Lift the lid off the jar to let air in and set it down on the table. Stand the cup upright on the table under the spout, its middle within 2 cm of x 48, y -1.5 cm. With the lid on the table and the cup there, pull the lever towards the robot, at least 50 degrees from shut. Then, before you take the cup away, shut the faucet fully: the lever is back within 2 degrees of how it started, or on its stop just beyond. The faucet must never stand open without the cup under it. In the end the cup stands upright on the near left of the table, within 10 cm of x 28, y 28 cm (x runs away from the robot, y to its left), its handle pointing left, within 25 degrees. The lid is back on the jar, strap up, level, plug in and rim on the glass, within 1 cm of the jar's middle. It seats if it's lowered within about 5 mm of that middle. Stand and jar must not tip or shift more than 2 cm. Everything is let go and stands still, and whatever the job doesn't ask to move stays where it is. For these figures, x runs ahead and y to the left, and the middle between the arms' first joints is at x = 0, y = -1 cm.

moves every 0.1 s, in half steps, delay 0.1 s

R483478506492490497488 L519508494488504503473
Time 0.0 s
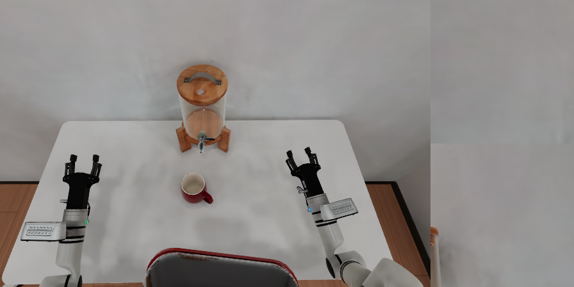C559 R567662343477483596596512525060e579627245 L408651331501472596600494497060e425629228

R463456512483482492488 L539514488475506507473
R441424514472468483492e656416415 L561526473459508513482
R417400517463456476500e660382454 L575534466450512518500
R398386521458446468500e656348513 L580536463444514524500e465454383
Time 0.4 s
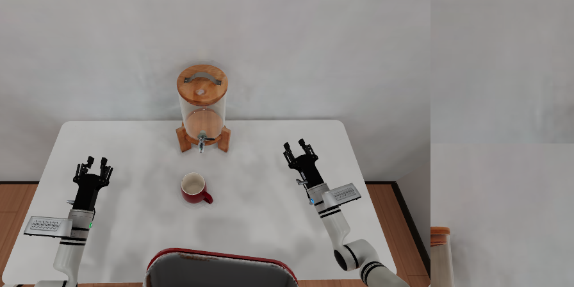C559 R561654348466493594593511534049e595619238 L420654329510492599600498490033e427628210

R387382518458440462500e635314576 L572536462445516528500e421440420
R392392520463442458500 L572536462446518526500
R412404528475448456500 L573532466451520531500
R425416534481454458500 L575528470453524531500
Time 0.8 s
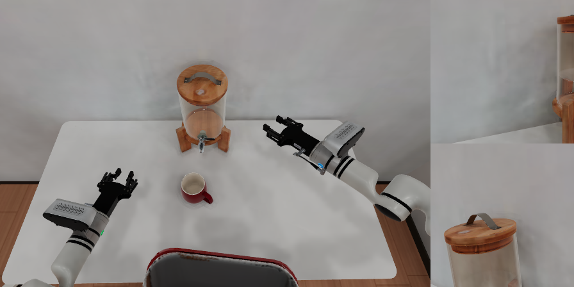C559 R539635351436528571576509565048e615586252 L438661322520533592597507476033e412617199

R428402544489454459500 L573524472453526531500
R434414537497460468500e405354589 L574522474453528531500
R441422533499466474500e416404559 L580520477455528531500
R462450518504480485500 L582520479457528529500e523466689
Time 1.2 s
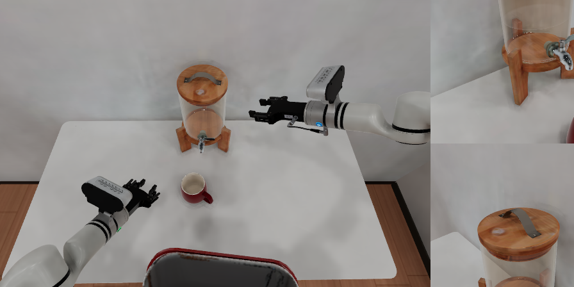C559 R528623356429551549558504581048e604552275 L454668315524567570589514456033e391604227

R486486502503492494500 L586518477459530527500
R500506496 L569512482470522519500
Re512516497 L547506491481516514500
Re512516497 L522504496491508507500
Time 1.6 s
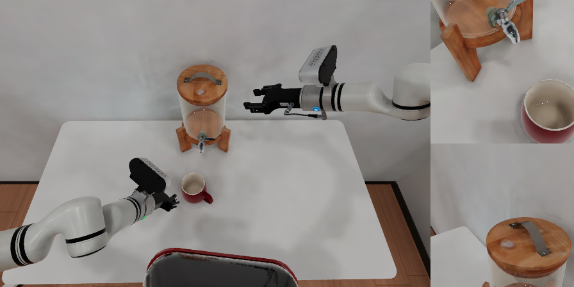C559 R524619358428553545554500584048e599548277 L468672311522586547577514438033e398598257

R506508499 L508500501
hold
R494494501
R496496500
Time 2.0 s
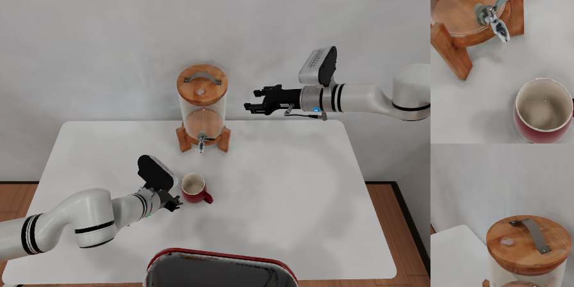C559 R525620358429553545554500584048e600549277 L470673311521587544576514436033e401597261

hold
hold
hold
hold
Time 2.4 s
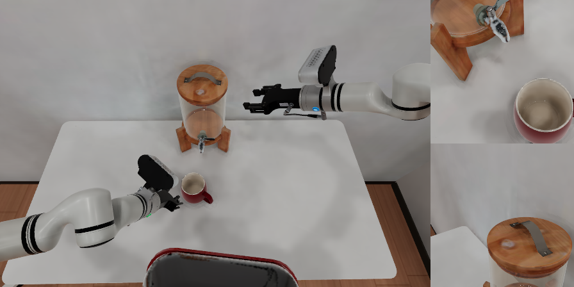C559 R525619358429553545553500584048e600549277 L470673311521587544575514436033e401597262

R479498514500498500500 L509508523
R457494529 L517514546
R423490547502494502500 L527520567
R404488559502492502500e432532558 L531526577
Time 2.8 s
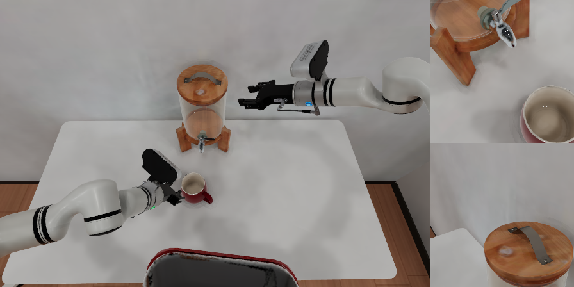C559 R518619364428553545553500585048e594551282 L472675319520587544575515436033e405597265

R396492560502492500500 L527534559
R395496556502490498500 L522540538
R406508546500492500500 L516540520
R418516537 L514534517
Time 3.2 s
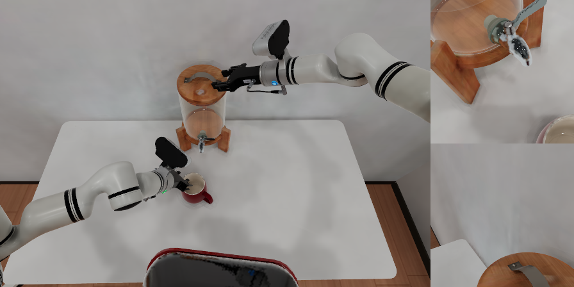C559 R499617377426552543550500587048e578558292 L475683329521587544576514436033e412600269

R438528523e436556521 L511530513
R449526516e445552514 L511530511
R477522507 L507518507
R492512499 L504506502
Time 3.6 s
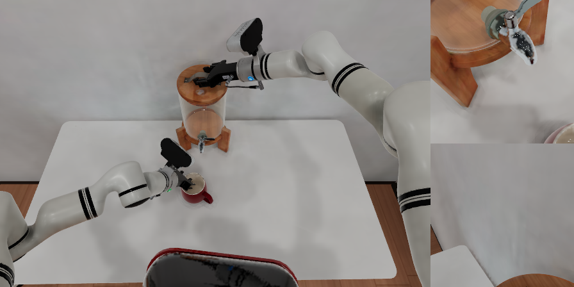C559 R490621380426552542549500587048e567566296 L477688331521587544576514436033e415602269

R496498498
hold
hold
hold
R500498500500500500460 L500500498500500500467
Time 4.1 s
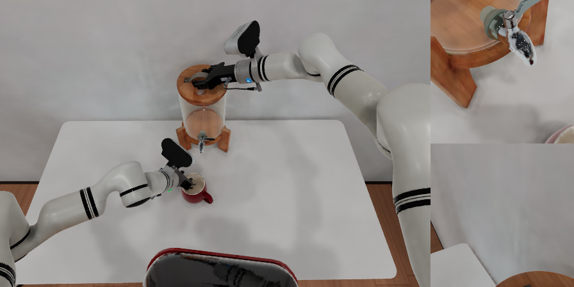C559 R490622380426553541549500587048e566567296 L477688331521587544576514436033e415602269

R500498500500500500460 L500500500500500500467
R500498500500500500464 L500500500500500500480
R500500500500500500482 L500500500500500500493
R500498500500500500482 L500500500500500500493
